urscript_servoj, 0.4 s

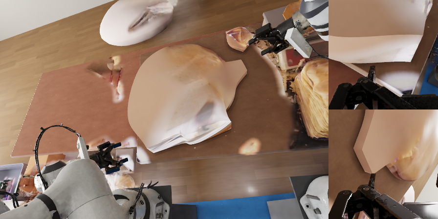R joints -65 61 59 -119 3 151 -12, 604 -219 150, 15 77 -62, 15 61 78, 87. L joints -58 -42 134 -154 -15 136 -40, 234 418 95, 39 -79 -48, -86 -50 12, 87. Camera -3 -2 856, 46 25 -85, -3 -95 -30
servoj([-1.1265, 1.0679, 1.0340, -2.0778, 0.0482, 2.6381, -0.2126]) # right
rq_move(2) # right
servoj([-1.0195, -0.7400, 2.3473, -2.6856, -0.2656, 2.3821, -0.6975]) # left
rq_move(1) # left

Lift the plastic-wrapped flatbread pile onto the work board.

servoj([-1.1271, 1.0676, 1.0194, -2.0768, 0.0488, 2.6353, -0.2386]) # right
rq_move(0) # right
rq_move(0) # left
